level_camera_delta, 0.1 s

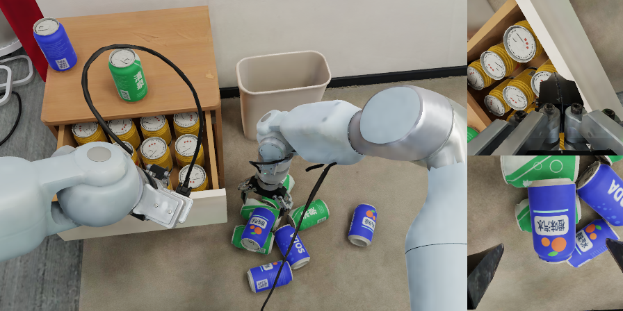R 73 1009 429, -8 98 -17, 91 0 -41, 94. L -129 715 337, 11 91 40, -39 40 -83, 0. Camera 1193, 0 86 51, 100 0 0

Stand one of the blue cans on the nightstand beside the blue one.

R500500500500500500499 L490514468514493494500
